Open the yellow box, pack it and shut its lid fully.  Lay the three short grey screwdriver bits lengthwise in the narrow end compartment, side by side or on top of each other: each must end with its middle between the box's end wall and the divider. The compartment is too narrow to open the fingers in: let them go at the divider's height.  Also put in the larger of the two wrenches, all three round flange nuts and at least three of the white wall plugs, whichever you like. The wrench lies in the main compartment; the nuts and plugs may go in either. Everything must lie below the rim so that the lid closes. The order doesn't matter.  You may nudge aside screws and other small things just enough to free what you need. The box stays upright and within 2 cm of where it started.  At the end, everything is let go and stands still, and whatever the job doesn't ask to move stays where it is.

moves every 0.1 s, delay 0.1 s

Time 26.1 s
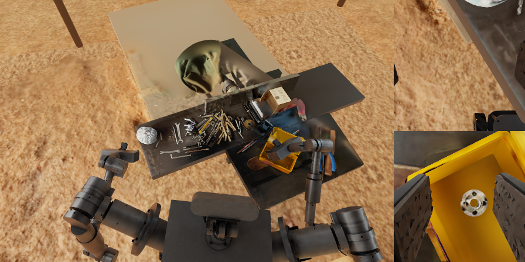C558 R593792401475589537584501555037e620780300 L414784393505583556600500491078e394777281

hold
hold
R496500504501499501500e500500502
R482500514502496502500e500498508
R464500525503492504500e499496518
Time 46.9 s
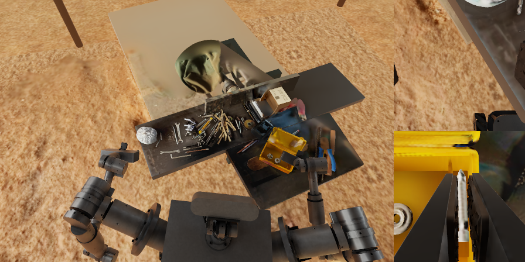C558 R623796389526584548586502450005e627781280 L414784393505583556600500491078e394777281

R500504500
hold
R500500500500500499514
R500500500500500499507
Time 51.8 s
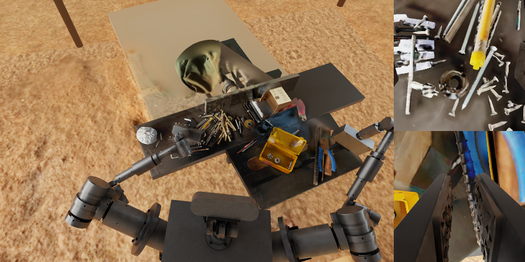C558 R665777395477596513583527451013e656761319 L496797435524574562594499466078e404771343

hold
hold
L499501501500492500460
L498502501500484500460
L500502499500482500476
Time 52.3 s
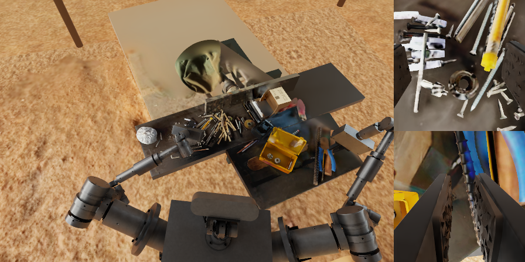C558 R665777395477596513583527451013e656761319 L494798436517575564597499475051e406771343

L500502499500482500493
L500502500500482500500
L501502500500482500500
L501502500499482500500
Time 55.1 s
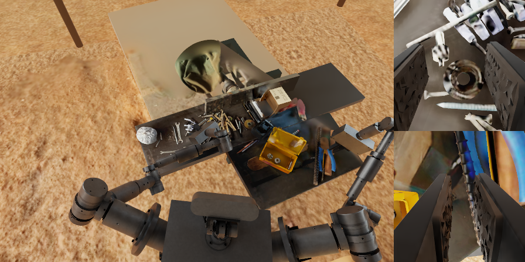C558 R665777395477596513583527451013e656761319 L493806436455576547572500569037e447757356

L502503502
L504506503
L503506502
L501506500
L500506500
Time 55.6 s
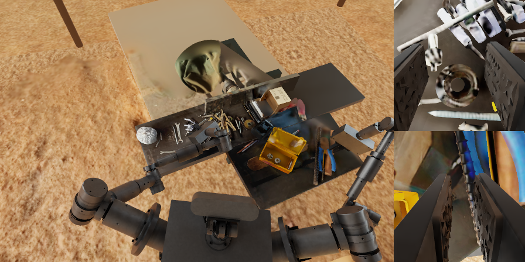C558 R665777395477596513583527451013e656761319 L493808438455576547572500570037e447756356

L500507500e497497504
L500504500e497497505
hold
L500500500500500500488
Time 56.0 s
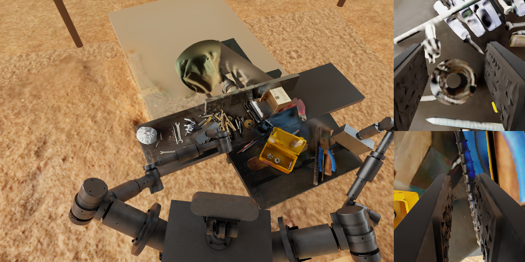C558 R665777395477596513583527451013e656761319 L494809438455576547572500569037e447755357

L501501500500500500488
L501501500500500500495
hold
hold
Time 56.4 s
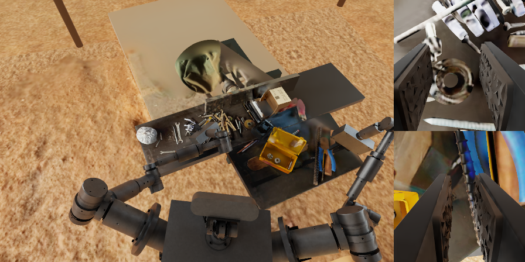C558 R665777395477596513583527451013e656761319 L494809438455576548572499569030e447755357

L500494500500500500506
L500488500
L499487500
L499486500
L500486500
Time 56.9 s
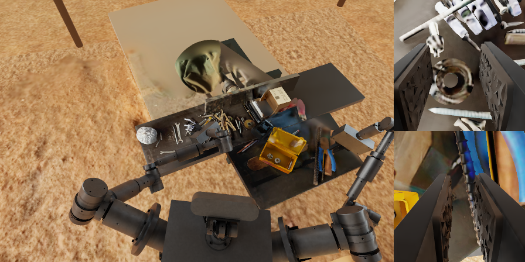C558 R665777395477596513583527451013e656761319 L495807437456576547572499569030e447755358

L500487501
L500486501
L500485500e497494509
L500491500e497495507
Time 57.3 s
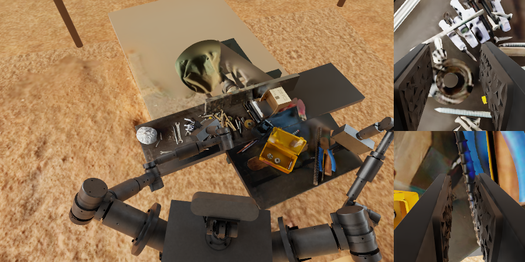C558 R665777395477596513583527451013e656761319 L494801437456576547572500569030e447754359

L499497501
hold
hold
L506499502500502499500e501498501
L523497505501508498500e504495502
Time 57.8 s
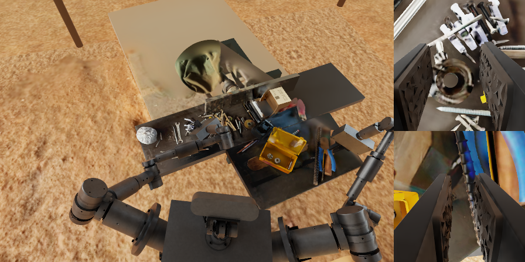C558 R665777395477596513583527451013e656761319 L495800437456577547572500569030e447752361

L545495507502516498500e509491504
L566492506503524498500e513487505
L583490502504530497500e515484506
L595489494505534497500e517482505
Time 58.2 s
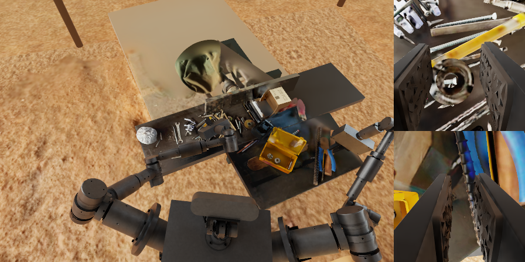C558 R665777395477596513583527451013e656761319 L515797440473576559588495547030e450748363

L602488485505537498500e519480505
L604489474505539499500e520478504
L601491465506539500500e520478503
L593495457507538501500e520478501
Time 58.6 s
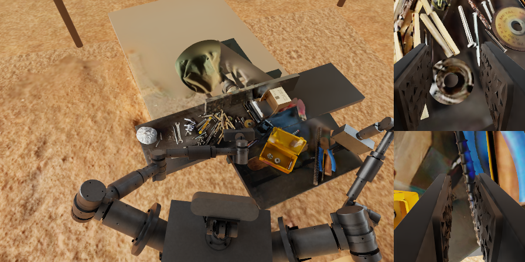C558 R665777395477596513583527451013e656761319 L559793431512572569599490493030e458740365

L582498453507536502500e518479500
L569500452506532502500e517481499
L554502455504527501500e514484499
L540503463504522502500e511487499
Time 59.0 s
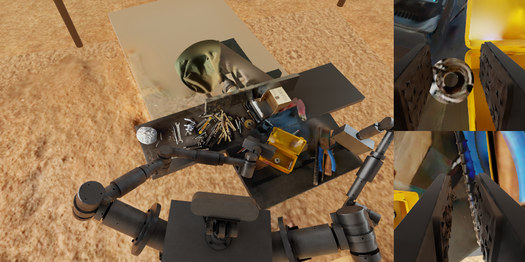C558 R665777395477596513583527451013e656761319 L591793410544567560583495445030e465732365

L528503472504516502500e509490498
L515502484502509500500e505494499
L506501494501504500500e501498500
hold
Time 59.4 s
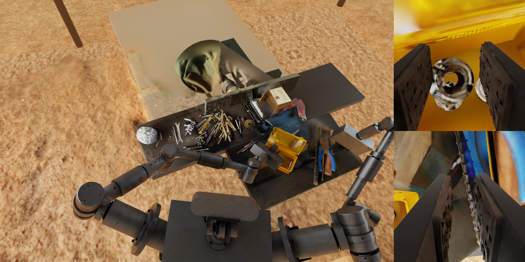C558 R665777395477596513583527451013e656761319 L601795399555565552570498429030e468729364

hold
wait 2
L502504501
L504509502
L505511502
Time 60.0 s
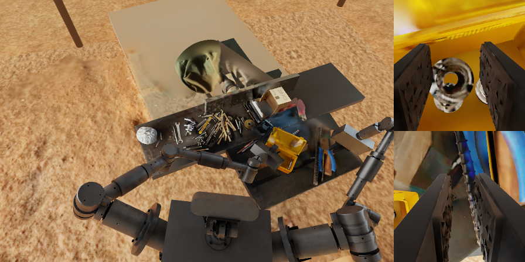C558 R665777395477596513583527451013e656761319 L602796400555565553570498429030e469729363

L504510502
L505510501
L505510501
L505511501e510497492
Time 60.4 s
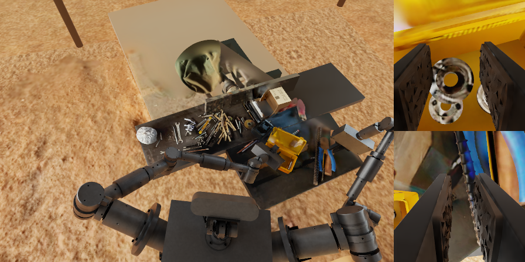C558 R665777395477596513583527451013e656761319 L604800401555565553570499428030e472730360

L505511501e510496492
L506510501
L506510501
L503506500
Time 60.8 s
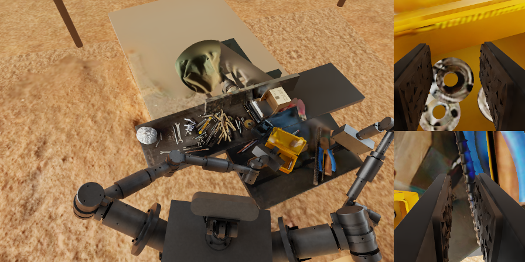C558 R665777395477596513583527451013e656761319 L606805402555565553570499428030e475730357

hold
L500500500500500500514
L500500500500500500507
hold
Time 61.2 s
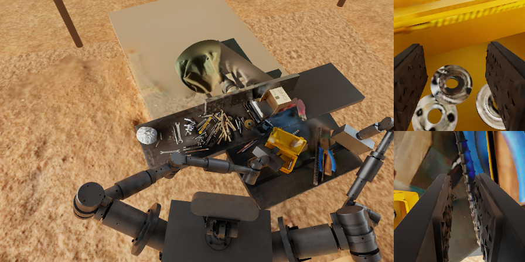C558 R665777395477596513583527451013e656761319 L606806402555565553570499429038e476730355

hold
hold
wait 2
L500495500
L500490500
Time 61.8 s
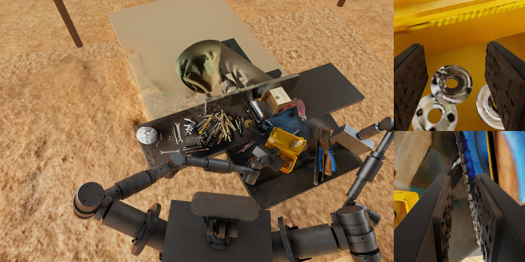C558 R665777395477596513583527451013e656761319 L606806402555565552570499428037e476730355

L500487500
L500487501e501486508
L499488501500500500478e501486509
L499487500501500500478
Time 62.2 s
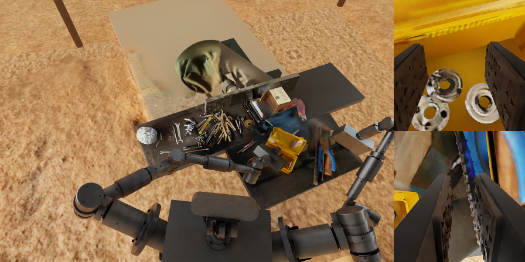C558 R665777395477596513583527451013e656761319 L607801400556565552569498428030e476727358

L498488498500499500492
L498489496
L498489496
L498489496
